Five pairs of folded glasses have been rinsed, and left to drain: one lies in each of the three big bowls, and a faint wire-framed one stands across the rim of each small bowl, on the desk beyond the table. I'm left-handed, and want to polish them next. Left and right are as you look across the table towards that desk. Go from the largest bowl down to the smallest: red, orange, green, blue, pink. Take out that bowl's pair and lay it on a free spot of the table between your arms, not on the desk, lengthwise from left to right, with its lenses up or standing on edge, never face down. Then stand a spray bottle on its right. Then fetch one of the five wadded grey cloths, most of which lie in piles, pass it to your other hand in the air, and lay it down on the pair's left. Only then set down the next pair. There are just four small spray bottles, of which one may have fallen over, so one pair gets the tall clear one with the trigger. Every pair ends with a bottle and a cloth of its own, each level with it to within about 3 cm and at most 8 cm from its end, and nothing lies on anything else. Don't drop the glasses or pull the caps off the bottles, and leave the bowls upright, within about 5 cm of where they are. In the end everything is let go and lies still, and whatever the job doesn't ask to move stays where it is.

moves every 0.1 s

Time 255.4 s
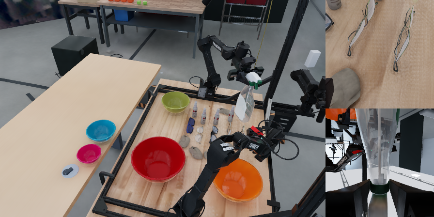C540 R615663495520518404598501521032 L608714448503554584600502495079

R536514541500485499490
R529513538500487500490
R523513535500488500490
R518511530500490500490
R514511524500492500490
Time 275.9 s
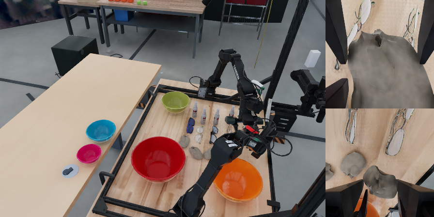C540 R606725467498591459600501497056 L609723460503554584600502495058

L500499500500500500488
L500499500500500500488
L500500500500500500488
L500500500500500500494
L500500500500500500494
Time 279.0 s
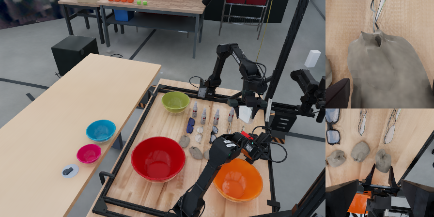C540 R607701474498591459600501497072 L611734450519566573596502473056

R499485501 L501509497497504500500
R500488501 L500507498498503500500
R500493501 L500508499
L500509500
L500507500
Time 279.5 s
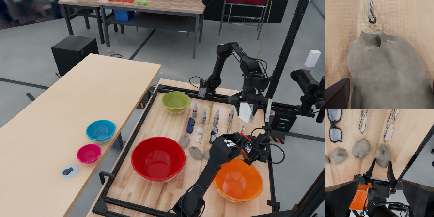C540 R607697474498591459600501497072 L611737449522568570595501470056

L500505499
L500503500500500500514
L500502500500500500513
L500501500500500500510
hold
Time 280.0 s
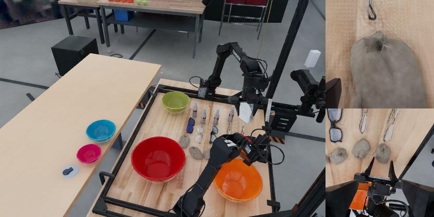C540 R607697474498591459600501497072 L611738449522568570595501470069

hold
hold
L499498497
L498496495
L498491493
L498488493
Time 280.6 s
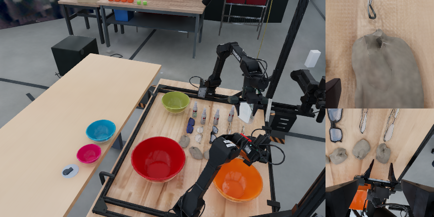C540 R607697474498591459600501497072 L610736447522568570595501469069

L498487493
L497486493
L497487493
L497487492
L498492495
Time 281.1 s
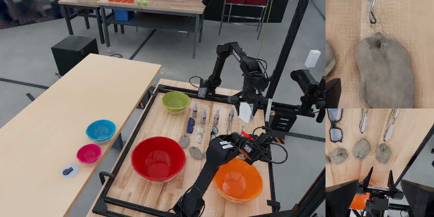C540 R607696474498591459600501497072 L609730444522568570595501469069

L498491497
L499488497
L499485497
L499484497
L499486497
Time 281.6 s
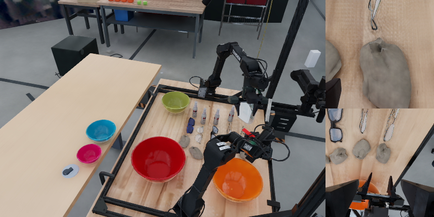C540 R607696474498591459600501497072 L609724443522568570595501469069

L499487497
L499489497
L499489499500500500511
L500490499500500500511
L500491499500500500507
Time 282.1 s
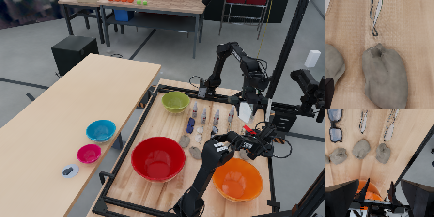C540 R607696474498591459600501497072 L608719442522568570595501469079

L500492500
L500493500
L500493500
L500493499
L500494499
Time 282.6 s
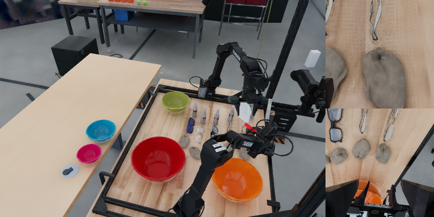C540 R607696474498591459600501497072 L608715442522568570595501469079

L500495500
L500495500
L500495500
L500496500
L500495500
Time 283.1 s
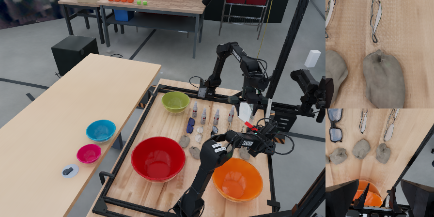C540 R607696474498591459600501497072 L608713442522568570595501469079

L500495500
L500495500
L500495499
L500495499
L500495500
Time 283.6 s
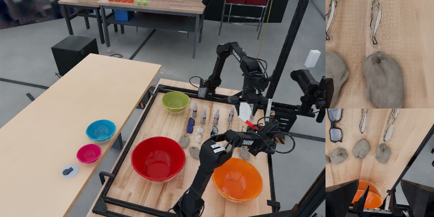C540 R607696474498591459600501497072 L608711441522568570595501469079

L500496501
L500498500
hold
hold
hold
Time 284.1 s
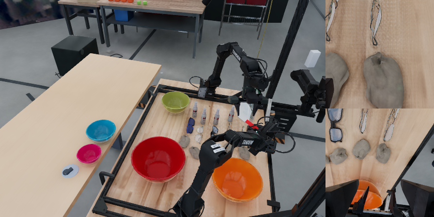C540 R607696474498591459600501497072 L608711441522568570595501469079

hold
hold
hold
hold
hold
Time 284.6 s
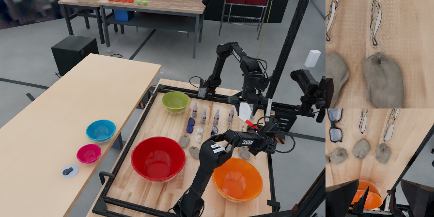C540 R607696474498591459600501497072 L608711441522568570595501469079

hold
hold
hold
hold
hold
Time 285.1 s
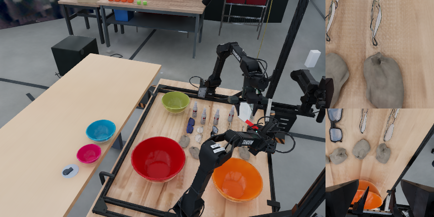C540 R607696474498591459600501497072 L608711441522568570595501469079

done
